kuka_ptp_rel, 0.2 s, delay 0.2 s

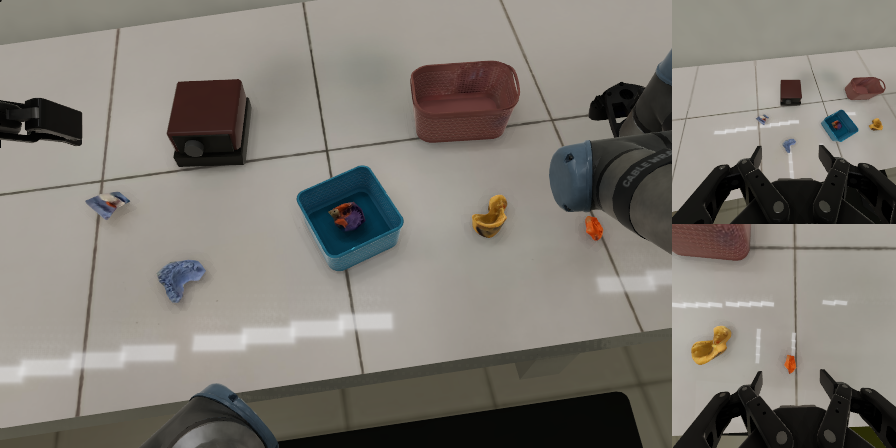R joints -83 -98 -122 -48 89 0, 485 -375 87, 5 -1 -100, 13 -99 1, 87. L joints -46 -53 -111 -85 70 41, 377 351 421, 47 -2 -88, -1 -100 2, 88. Camera -1 3 866, 51 6 -86, 1 -100 -6

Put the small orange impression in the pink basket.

R: PTP_REL {A1 0.10, A2 0.24, A3 -0.11, A4 0.03, A5 -0.13, A6 0.05}
